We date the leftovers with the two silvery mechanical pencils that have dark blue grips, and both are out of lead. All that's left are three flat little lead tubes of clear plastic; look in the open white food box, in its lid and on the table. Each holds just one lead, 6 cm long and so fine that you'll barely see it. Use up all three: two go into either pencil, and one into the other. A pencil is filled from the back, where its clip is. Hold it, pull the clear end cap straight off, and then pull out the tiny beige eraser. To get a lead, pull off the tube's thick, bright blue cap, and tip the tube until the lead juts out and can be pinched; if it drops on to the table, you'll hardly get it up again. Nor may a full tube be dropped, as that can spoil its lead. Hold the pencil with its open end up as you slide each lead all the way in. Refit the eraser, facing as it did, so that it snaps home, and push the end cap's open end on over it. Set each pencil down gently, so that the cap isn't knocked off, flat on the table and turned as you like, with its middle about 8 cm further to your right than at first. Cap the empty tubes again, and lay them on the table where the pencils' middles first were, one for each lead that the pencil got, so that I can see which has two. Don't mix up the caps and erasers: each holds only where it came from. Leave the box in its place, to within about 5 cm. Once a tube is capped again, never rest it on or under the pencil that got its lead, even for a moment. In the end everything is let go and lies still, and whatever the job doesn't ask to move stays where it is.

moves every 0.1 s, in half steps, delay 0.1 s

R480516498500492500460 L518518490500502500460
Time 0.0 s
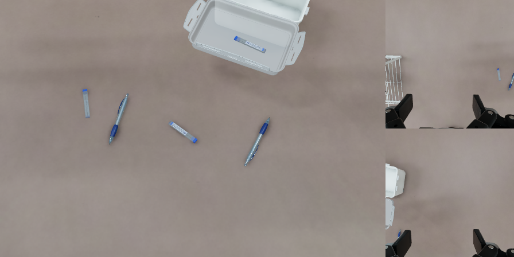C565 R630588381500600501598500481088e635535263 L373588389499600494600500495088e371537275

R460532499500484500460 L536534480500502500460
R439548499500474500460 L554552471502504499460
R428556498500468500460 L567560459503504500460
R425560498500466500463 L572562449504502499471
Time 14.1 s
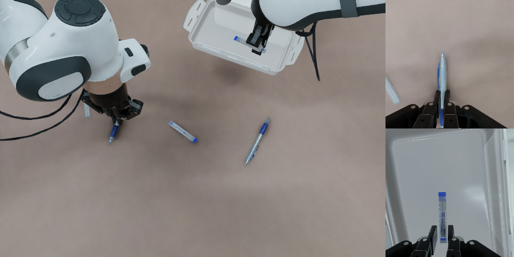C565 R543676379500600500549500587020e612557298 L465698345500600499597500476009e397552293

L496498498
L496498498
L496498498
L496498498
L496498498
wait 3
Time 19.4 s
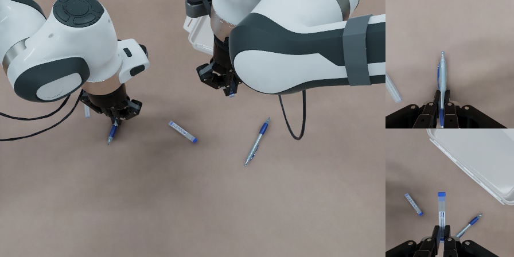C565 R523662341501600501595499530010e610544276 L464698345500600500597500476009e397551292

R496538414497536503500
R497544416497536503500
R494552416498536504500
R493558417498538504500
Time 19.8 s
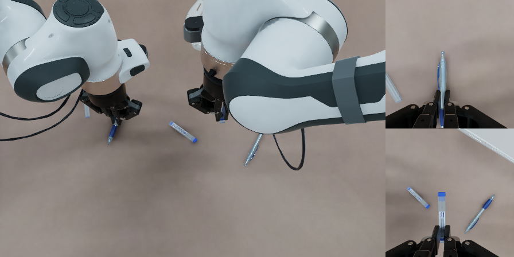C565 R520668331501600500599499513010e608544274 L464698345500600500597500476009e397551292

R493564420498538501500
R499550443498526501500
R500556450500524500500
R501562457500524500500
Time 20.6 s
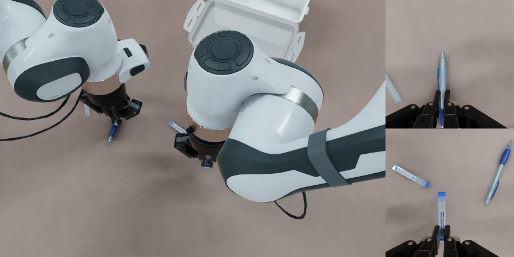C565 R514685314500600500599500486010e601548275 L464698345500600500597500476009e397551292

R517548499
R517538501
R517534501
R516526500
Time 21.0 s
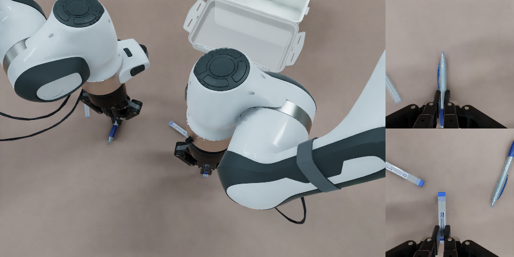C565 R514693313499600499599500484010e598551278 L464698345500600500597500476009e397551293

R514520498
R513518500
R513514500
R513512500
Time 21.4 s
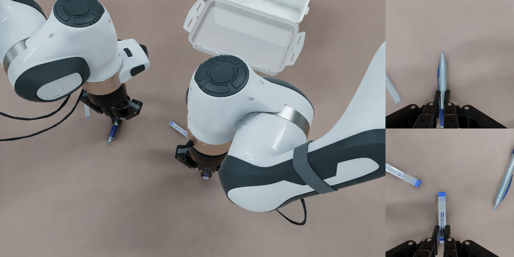C565 R514696313499600499599500484010e597552279 L464698345500600500597500476009e397552293

R513508500
R513506503
R513506503
R513506503
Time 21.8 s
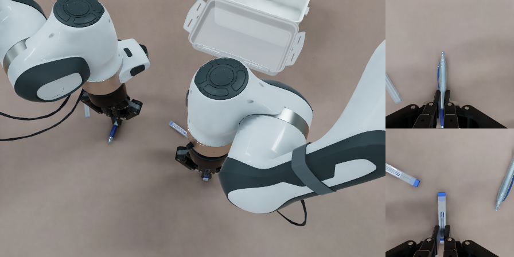C565 R514697313499600499599500484010e596553280 L464698345500600500597500476009e397552293

R513506503
R511506501
R511506501
R511504501
R511504501
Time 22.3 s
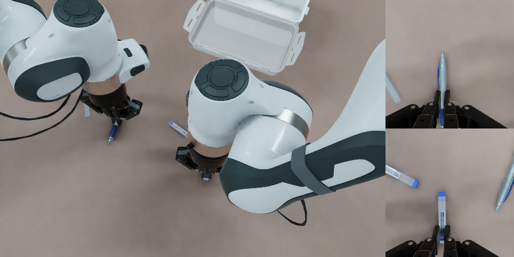C565 R515698313499600499599500484010e596553280 L464698345500600500597500476009e397552293

R510504499
R510504499
R510506499
R509506498
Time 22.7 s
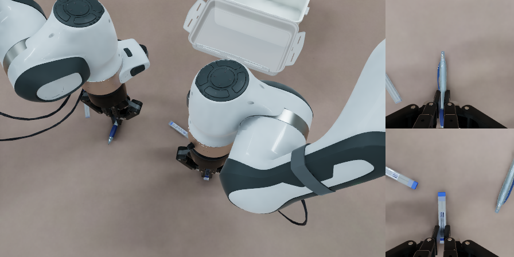C565 R515698313500600499599500484010e596553280 L464698345500600500597500476009e397552293

R507504496
R506502498
R507502496
R507502496
R507502496
R506502498
R507502496
R507502496
R507502496
R506502498500500500508
R506500498500500500508
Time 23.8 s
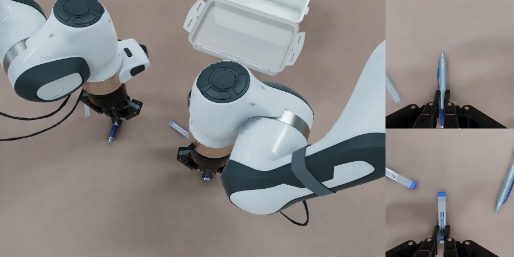C565 R515699313499600500599500484010e595553280 L464698345500600500597500476009e397552293

R507474496500500500507
R507448496
R517420499503492495500
R527394501506484492500
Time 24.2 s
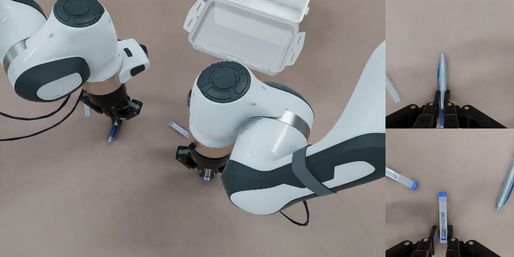C565 R515698314499600500599501484018e596552279 L464698345500600500597500476009e397552293

R527402498504482492500
R538414502507472489500
R549434503510462487500
R558448506511454483500
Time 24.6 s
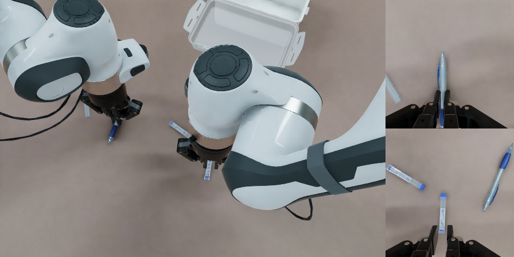C565 R517687315502600504600498493018e600548274 L464698345500600500597500476009e397552293

R560452507513450481500
R562450508513450481500 L500476500
R560446509513448481500 L500450500
R560446509513450481500 L503422495499504498492
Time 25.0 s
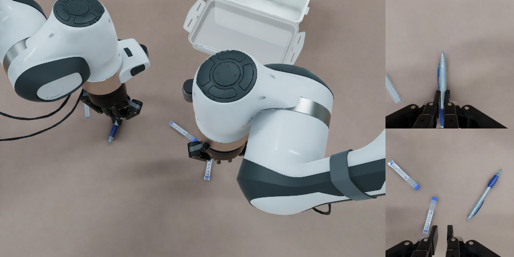C565 R523683317509599512598490515018e603545271 L465698345500600500597500476009e397551292

R557446509513452481500 L504398486495506497492
R550452507511462485500 L500402482493508495492
R550452507513460484500 L507414468490518488492
R555450509514458483500 L517432455485528482492
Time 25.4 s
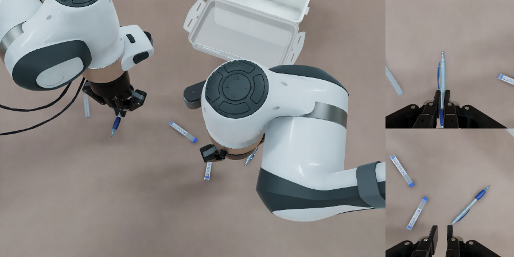C565 R529679319512597521592481535018e607542267 L468687345503600500596497473009e394547288

R559448511515452480500 L524450441482536476492
R562444511515450480500 L527460436481538474492
R563442513516450479500 L528464434480540473492
R564440514516450479500 L530464436481540471492
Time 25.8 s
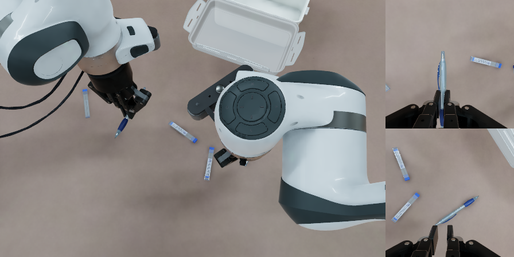C565 R535675320514594530580471552018e611539262 L475680339514599490590483459009e391545286

R565440516517450480500 L532462436481540471492
R564442517517448480500 L534462438481540471492
R557444515517448480500 L537464438481540471492
R550446513519448482500 L542464438480540470492
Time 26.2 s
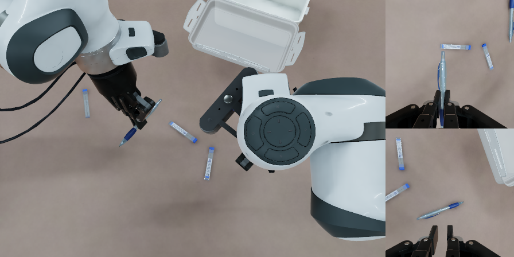C565 R542670322514590541562460567018e616536257 L481675330524595479576468444009e388544286

R537450510517448483500 L549466440479540468492
R527452511517448483500 L555464444476540465492
R515454508517448480500 L559464445475540464492
R505456509517450480500 L561462446475540464492
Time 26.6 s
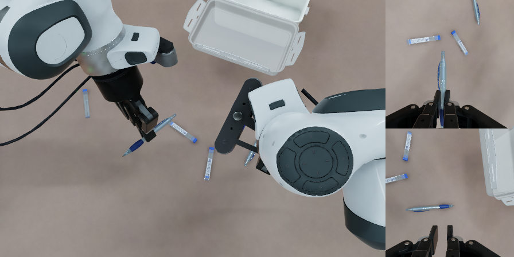C565 R545666323509586551540450577018e621535251 L486671322529589466559455433009e385545288

R495460507519450482500 L564462446473540462492
R488460505519450482500 L566460445473540462492
R487462506519450482500 L566456445472540461492
R487460506520450480500 L566454445472540461492
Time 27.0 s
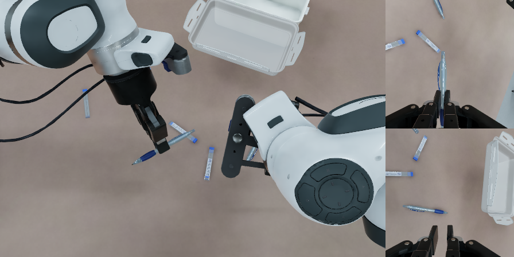C565 R543664323502581559516442580018e623534249 L494667314532582452538442428009e384549295

R485458507520450480500 L550462460477528470492
R485458507520450480500 L536470478484516477492
R485456507520450480500 L521478490487508485492
R486456509520450480500 L512482493491504489492
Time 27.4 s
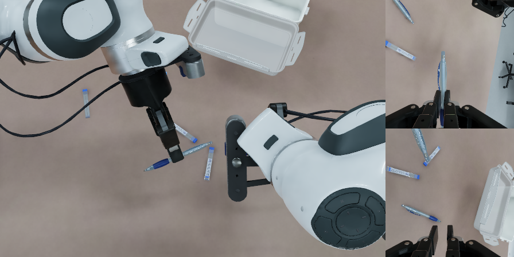C565 R539662323493576564491435576018e623534248 L500664309534574441522433429009e384555301

R467460501519454482500 L506482492492504491492
R454464495518458485500 L506482492495504491492
R458468496515470487500 L505484493495502491492
R452472496512482493500 L505488496496500495492
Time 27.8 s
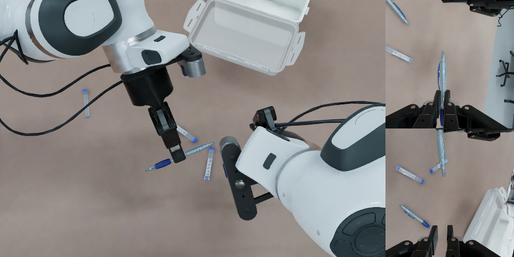C565 R535660321484573567470432567018e624534247 L501663309534572439519432430009e384556302

R449476498509490495500 L500494497
R447480503507494496500
R449486504507498496500
R453492506505500496500
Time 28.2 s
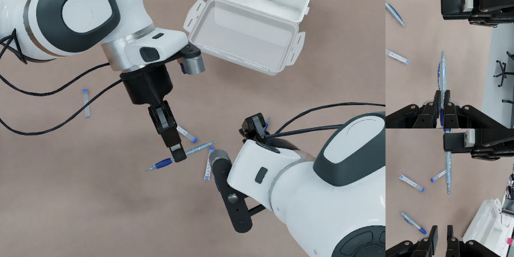C565 R530658318481571567465431563018e623534247 L501661308536570438518430431009e383556302

R458494506
R468494509
R471494509
R471492506
